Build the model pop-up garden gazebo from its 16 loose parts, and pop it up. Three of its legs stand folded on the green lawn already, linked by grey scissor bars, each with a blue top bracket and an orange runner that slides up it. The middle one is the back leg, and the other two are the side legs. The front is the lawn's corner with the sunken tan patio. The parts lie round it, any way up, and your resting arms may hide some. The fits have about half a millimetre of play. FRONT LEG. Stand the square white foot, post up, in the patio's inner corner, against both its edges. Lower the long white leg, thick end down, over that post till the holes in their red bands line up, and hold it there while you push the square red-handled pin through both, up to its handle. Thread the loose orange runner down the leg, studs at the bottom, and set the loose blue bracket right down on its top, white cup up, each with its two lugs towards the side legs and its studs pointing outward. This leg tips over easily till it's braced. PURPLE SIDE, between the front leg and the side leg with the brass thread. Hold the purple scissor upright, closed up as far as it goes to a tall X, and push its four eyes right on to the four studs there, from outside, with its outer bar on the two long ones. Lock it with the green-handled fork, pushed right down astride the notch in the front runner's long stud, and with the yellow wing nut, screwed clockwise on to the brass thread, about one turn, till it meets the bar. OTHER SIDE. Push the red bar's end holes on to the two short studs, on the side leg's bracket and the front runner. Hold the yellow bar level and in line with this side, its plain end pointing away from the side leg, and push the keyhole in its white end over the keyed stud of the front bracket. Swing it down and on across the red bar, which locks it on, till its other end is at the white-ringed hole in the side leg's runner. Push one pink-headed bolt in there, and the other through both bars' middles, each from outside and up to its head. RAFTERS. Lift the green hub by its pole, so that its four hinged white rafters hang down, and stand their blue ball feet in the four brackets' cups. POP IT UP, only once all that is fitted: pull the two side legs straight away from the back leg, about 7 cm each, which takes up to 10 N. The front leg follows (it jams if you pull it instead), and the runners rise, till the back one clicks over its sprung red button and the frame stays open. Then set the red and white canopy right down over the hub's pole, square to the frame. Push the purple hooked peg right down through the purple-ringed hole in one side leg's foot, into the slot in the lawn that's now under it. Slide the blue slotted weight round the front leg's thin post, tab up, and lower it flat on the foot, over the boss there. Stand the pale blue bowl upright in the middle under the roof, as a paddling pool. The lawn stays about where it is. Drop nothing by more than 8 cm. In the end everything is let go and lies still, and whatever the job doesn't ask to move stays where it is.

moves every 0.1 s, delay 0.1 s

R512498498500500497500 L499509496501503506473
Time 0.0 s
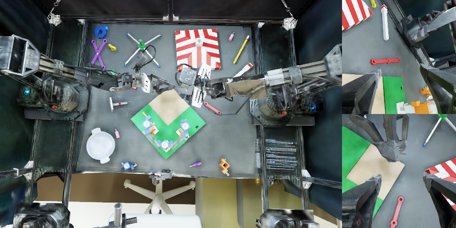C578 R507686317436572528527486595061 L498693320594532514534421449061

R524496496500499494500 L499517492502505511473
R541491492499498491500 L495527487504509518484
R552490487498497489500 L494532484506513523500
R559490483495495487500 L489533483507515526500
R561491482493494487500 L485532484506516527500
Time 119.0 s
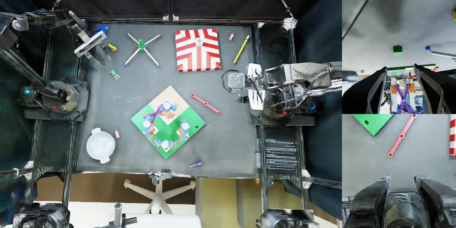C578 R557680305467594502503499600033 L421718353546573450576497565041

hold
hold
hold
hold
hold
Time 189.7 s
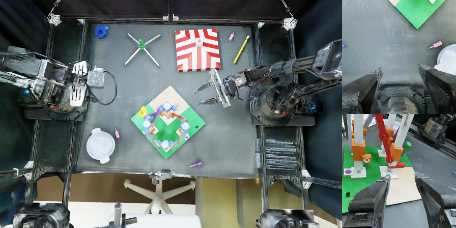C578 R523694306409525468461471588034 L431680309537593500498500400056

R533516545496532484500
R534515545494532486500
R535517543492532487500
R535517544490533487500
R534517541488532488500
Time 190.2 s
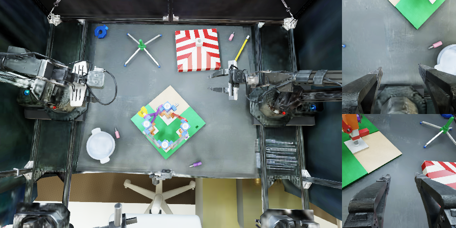C578 R536699325410543510502483599034 L431680309537593500498500400056

R533517540487532488500
R532517538486531489500
R530514536486531490500
R528511536486530491500
R526509534485530491500
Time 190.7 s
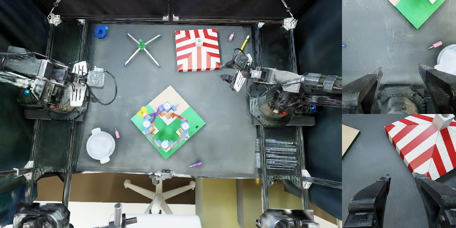C578 R550705341430561537547499589034 L431680309537593500498500400056

R525509532484530491500
R524509531483530491500
R523509530483529491500
R522508529483529492500
R522508528483529492500
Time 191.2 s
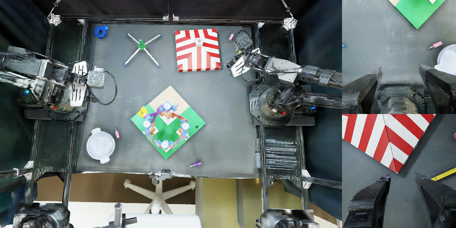C578 R561709354458578546581510557034 L431680309537593500498500400056

R522508528483529492500
R522508527482529493500
R521507526482529494500
R521507526482529495500
R521508525482529495500
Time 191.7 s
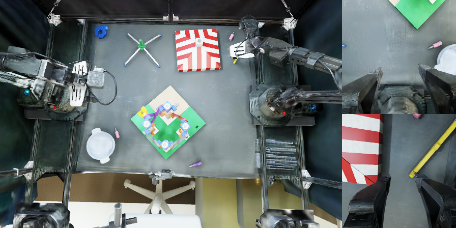C578 R570712364485593535599512512034 L431680309537593500498500400056

R521507525482529496500
R522507525481528496500
R519506524483526498500
R519506522484524498500
R515505517487519499500
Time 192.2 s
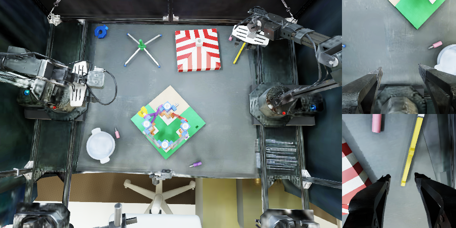C578 R579715374499599511594504467034 L431680309537593500498500400056

R512503514490515499500
R507502509495508500500
R505501505498503499500
R504500505
R503499503
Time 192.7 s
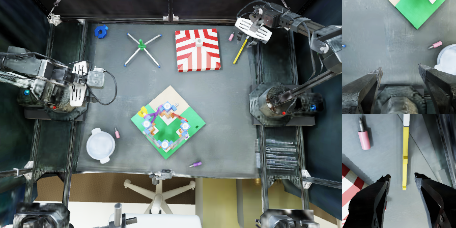C578 R582716377500600500587500451034 L431680309537593500498500400056

R503500503
R502500503
R503500503
R502500501
hold
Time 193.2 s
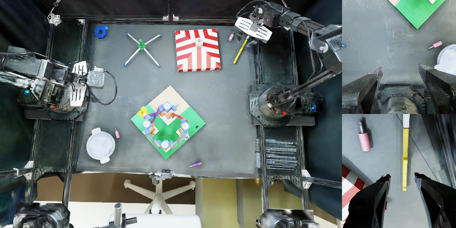C578 R582716378501600500587499451034 L431680309537593500498500400056

hold
hold
R501507501
R500513502
R501522501
R501528499
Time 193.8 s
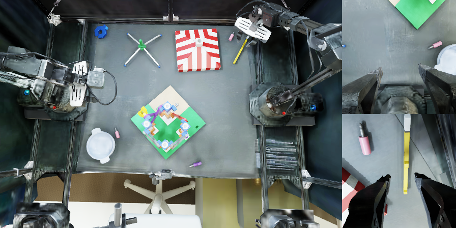C578 R582719379501600501587500451034 L431680309537593500498500400056

R501526497
R501522497
R498513498
R494507498
R492503500
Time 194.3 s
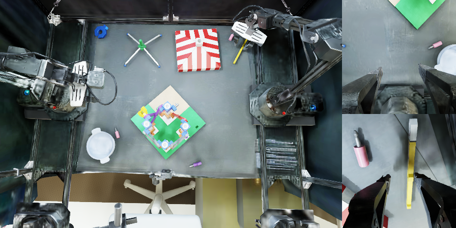C578 R582727380501600501587500451034 L431680309537593500498500400056

R489500503
R496495507
R503489512
R510486515
R514485516
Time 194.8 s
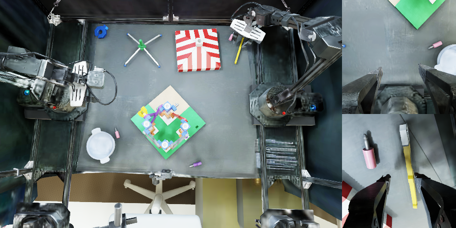C578 R581725383501600500587499451034 L431680309537593500498500400056

R516485516
R514485516
R509489510
R503494505
R500497500
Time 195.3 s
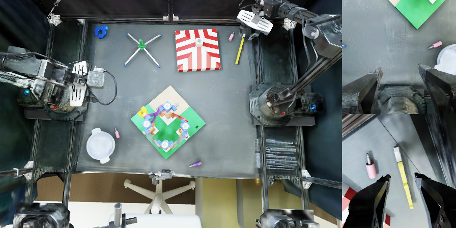C578 R587720389501600500587499451034 L431680309537593500498500400056

R499498500
hold
R498498500
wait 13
R498502495500497500500
R496503491500495500500
R491506481499490500500
R488510473499487500500
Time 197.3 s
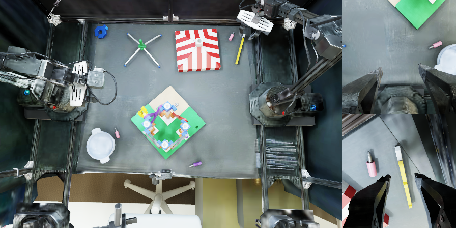C578 R586720388501600501589500454034 L431680309537593500498500400056

R487513472499486500500
R489514476499488500500
R494517483499493500500
R498518490499497500500
R500514492
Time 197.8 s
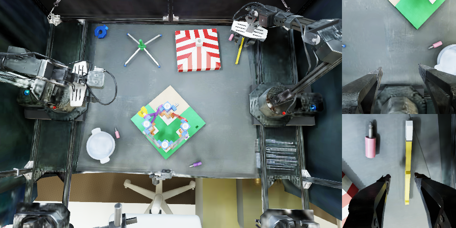C578 R581724381500600502595501470034 L431680309537593500498500400056

R501512493497499499500
R501510492497499499500
R501509492497500499500
R501508493
R501508493497500499500
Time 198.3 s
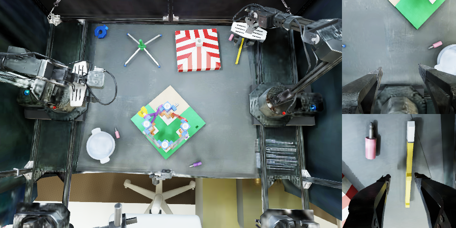C578 R581725381500600503595501470034 L431680309537593500498500400056

R501506494
R501504496
R500502498
hold
hold
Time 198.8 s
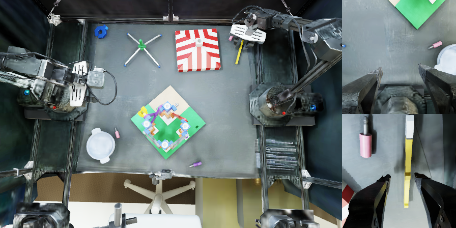C578 R581727379500600500596500470034 L431680309537593500498500400056

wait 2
R497499502
R494500502
R492499502
R491497505
R491496506
R492496506
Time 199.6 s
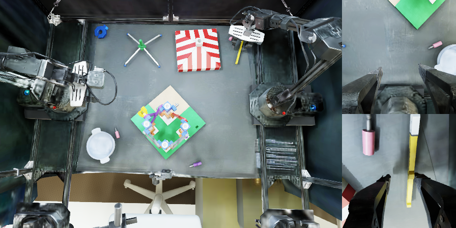C578 R579728379501600499596499471034 L431680309537593500498500400056

R490496507
R488496508
R491497506
R495497505
R502492511
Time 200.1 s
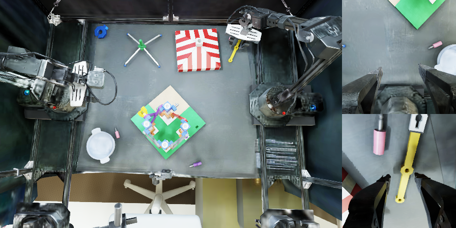C578 R576727380501600499596499471034 L431680309537593500498500400056

R507488518
R506490516
R509490517
R508489516
R509489517
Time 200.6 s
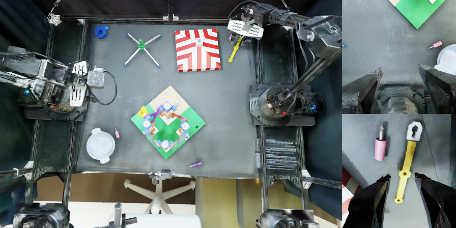C578 R578724383501600499596499471034 L431680309537593500498500400056

R506492514
R505493512
R505493512
R506492513
R506492512
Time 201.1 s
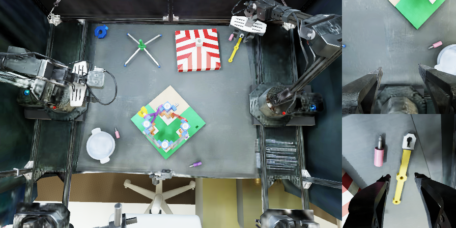C578 R580722387501600499596499471034 L431680309537593500498500400056

R506492512
R505492512
R504493510
R503495508
R501496507
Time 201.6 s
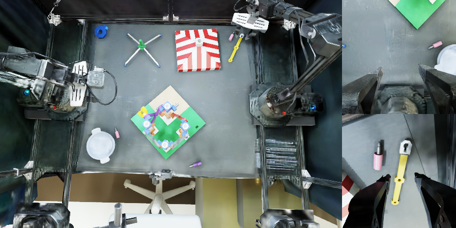C578 R582721389501600499596499471034 L431680309537593500498500400056

R501496506
R502497505
R501498502
R500498502
hold
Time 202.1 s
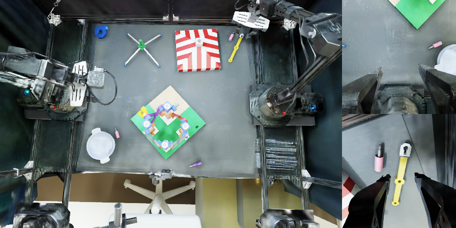C578 R582720390500600500595499470034 L431680309537593500498500400056

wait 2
R501502501500505499500
R503504502500510499500
R503513502500512499500
R503520502501512499500
R503523500500507499500
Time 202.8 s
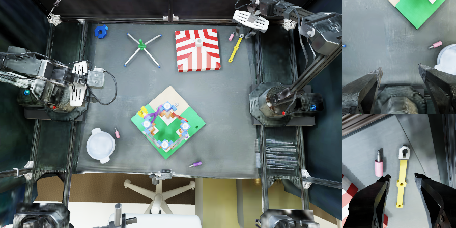C578 R583722391501600501592499460034 L431680309537593500498500400056

R502525497499503500500
R502521496
R502517495
R501511495
R501507494
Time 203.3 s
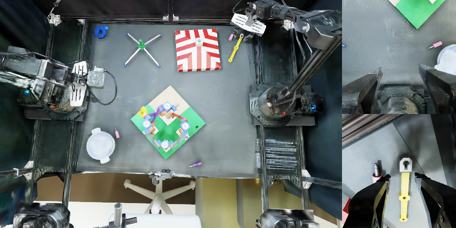C578 R583729392501600502590500457034 L431680309537593500498500400056

R501505494
R501504494
R501504494
R502504495
R501503495
R501502497
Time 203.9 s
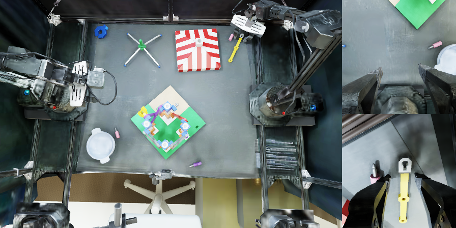C578 R583730392501600501590499457034 L431680309537593500498500400056

R500501498
R500502497
R501502497500500499465
R501502497500500499465
R500501498500500500479
R500501499499500500489
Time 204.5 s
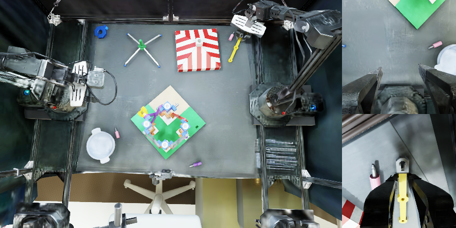C578 R583730392501600501590499456012 L431680309537593500498500400056

R500501499499500500489
R500501498500500500489
R500501498
hold
hold
hold
R500501498
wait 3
R499493499
R500486499
R496472494504493499490
R491459494509486500490
R485461489514477500490
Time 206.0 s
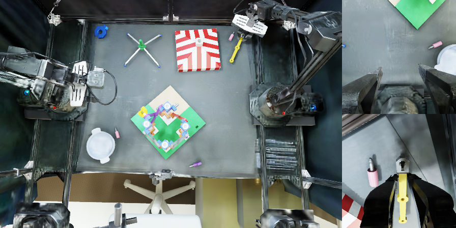C578 R584726390502600502591499459012 L431680309537593500498500400056

R481470484517472499490
R480478483518470499490
R479481483519469499490
R480482483519469500490
R480482483519469500490
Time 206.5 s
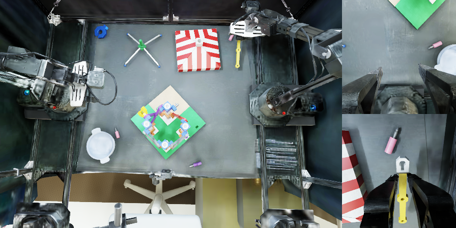C578 R576715383498597526600502500012 L431680309537593500498500400056

R480482484519470500490
R479483483519470500490
R478483482519469501490
R478482482519469501490
R478482481519470502490
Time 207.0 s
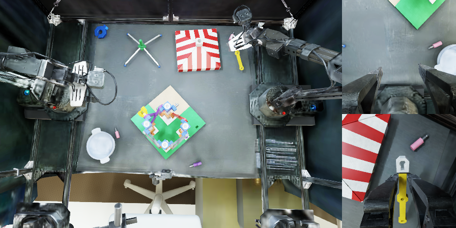C578 R568708375481587546590496544012 L431680309537593500498500400056

R478484480519471502490
R477483480520471502490
R476483479520471502490
R476483478520471502490
R476483477520471502490
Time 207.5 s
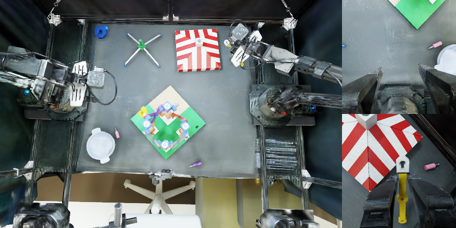C578 R559701366457570556563479575012 L431680309537593500498500400056

R476483476520471502490
R475483475521471503490
R474483474521472503490
R474482474520473503490
R473483472519473504490
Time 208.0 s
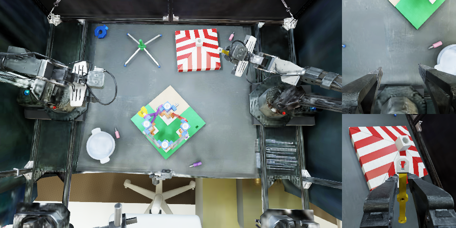C578 R549694356431552551528453584012 L431680309537593500498500400056

R473485471519473503490
R472486468520471503490
R472489466519471503490
R471490466518471504490
R470491465517471504490
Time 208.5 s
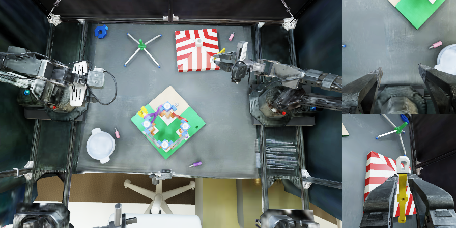C578 R538687343412535531497428570012 L431680309537593500498500400056

R470491464516471505490
R468488464516470506490
R468485465515470508490
R468485465514470509490
R470486465513470510490
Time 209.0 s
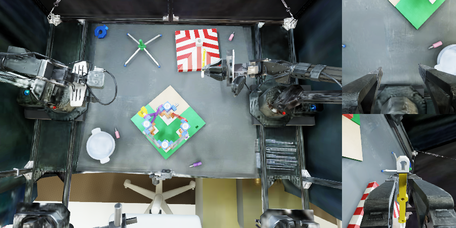C578 R527683328403524497477412542012 L431680309537593500498500400056

R470486465512470512490
R471487466511470513490
R472487466510470514490
R473487467509471516490
R474488466508471517490
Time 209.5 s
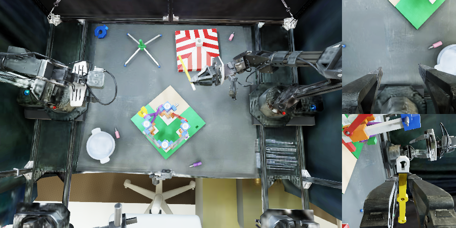C578 R515678314410512458481403513012 L431680309537593500498500400056

R473490467506475515490
R473492468504479513490
R478494474502487508490
R483495480500493505490
R489497490500497502490
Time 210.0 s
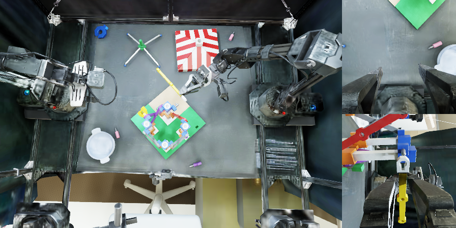C578 R506676302426501433497400501012 L431680309537593500498500400056

R493497496
R496497499
R497497499
R497498499
R497498499
R498498498
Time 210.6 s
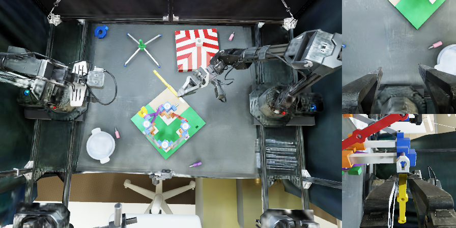C578 R504675301427501432499400500012 L431680309537593500498500400056

R498498499
hold
hold
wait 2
R498500498
R496501496500501501490
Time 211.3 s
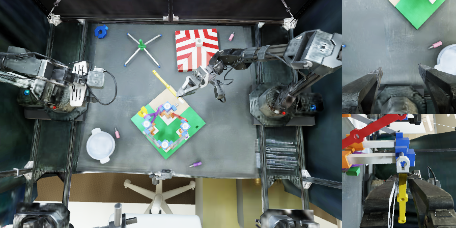C578 R503675301427500432499400501012 L431680309537593500498500400056

R497501496
hold
hold
hold
hold
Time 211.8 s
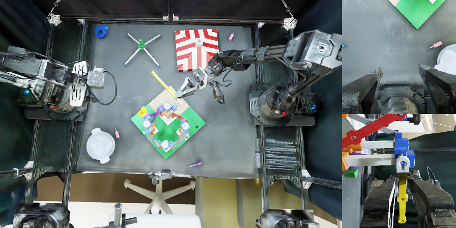C578 R502675300427499432500400501012 L431680309537593500498500400056

hold
hold
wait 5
R498500499
R496500497
R495499496
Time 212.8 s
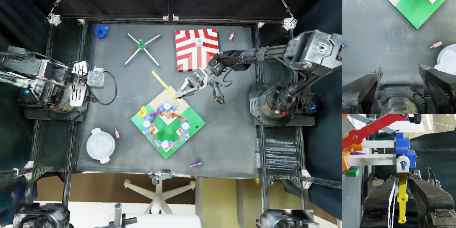C578 R502675300426500432499400501012 L431680309537593500498500400056

R494499494500498500490
R493498494
R492498494
R492498494
R500500500
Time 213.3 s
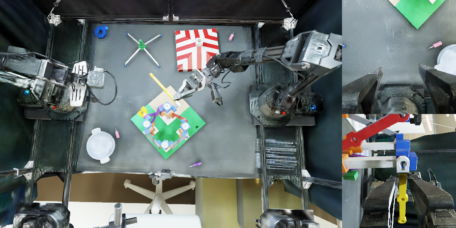C578 R500675298427500432500400501012 L431680309537593500498500400056

R500500500
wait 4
R498500500
R496500498
R495500497
R494500495
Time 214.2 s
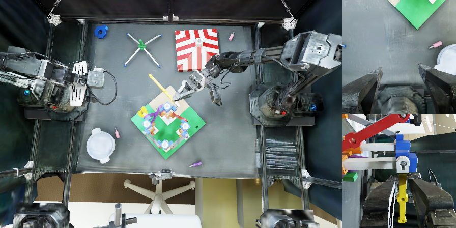C578 R500675297427500431499400501012 L431680309537593500498500400056

R493499494
R493500494
R495499495
R497499496
R498500497
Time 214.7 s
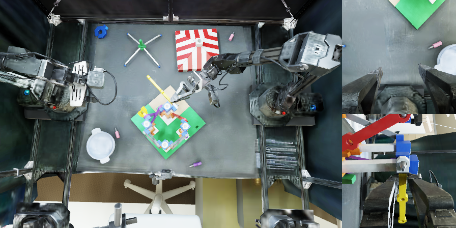C578 R498675296427500431499400501012 L431680309537593500498500400056

R498499498
R498500498
R498500498
R498499498
R498500498
R498499498
R499500499496500497490
R499501500493501493490
R500503502491501491490
R501503502490501491490
R500503502488501489490
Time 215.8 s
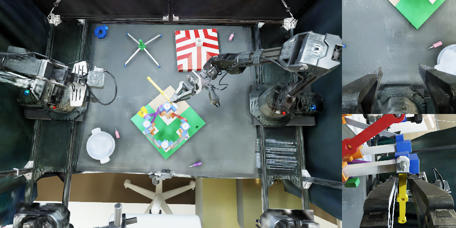C578 R498676296427500432491401509012 L431680309537593500498500400056

R501505501485501486490
R501505501484501485490
R501505500484501485490
R502505500483502485490
R502505499483502485490
